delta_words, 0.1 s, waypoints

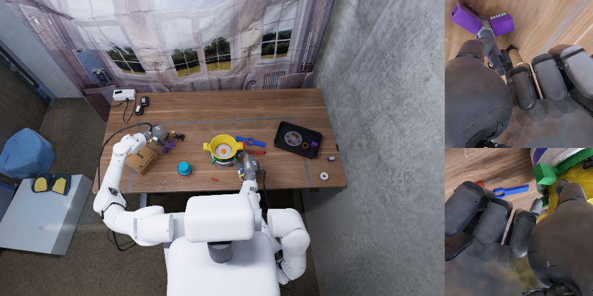R 72 1214 558, -45 79 42, -66 1 -75, 30, tips -51 -147 230, -49 -186 232, -17 -148 130, 6 -146 128, 25 -145 122. L -350 1263 694, -17 98 8, 26 -3 97, 14, tips -74 154 216, -77 178 218, -37 148 124, -17 150 123, 3 155 118. Camera 1335, -1 89 46, 100 1 0

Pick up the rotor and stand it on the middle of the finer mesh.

R up 1 tipaway 0 open 2t501499500i500500500m500500500r500500500 L down 3 near 2 tipnear 1 open 13t497495502i499503501m500500500r500500500
